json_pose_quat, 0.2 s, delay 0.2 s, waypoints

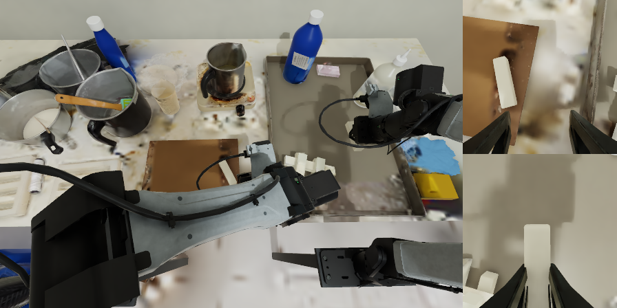R 323 -371 105, 39 -2 -92, -4 -100 1, 21. L 222 -75 93, 59 12 -80, 16 -99 -2, 56. Camera 53 -4 599, 42 -3 -91, -6 -100 0
{"right": {"position": [0.323, -0.371, 0.105], "rotation": [0.009, 0.980, -0.019, 0.198], "gripper": 0.021}, "left": {"position": [0.222, -0.075, 0.093], "rotation": [0.037, -0.945, -0.074, -0.317], "gripper": 0.056}}

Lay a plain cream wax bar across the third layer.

{"right": {"position": [0.279, -0.282, 0.115], "rotation": [-0.085, 0.897, 0.392, 0.188], "gripper": 0.000}, "left": {"position": [0.242, -0.019, 0.069], "rotation": [0.067, -0.920, -0.189, -0.336]}}
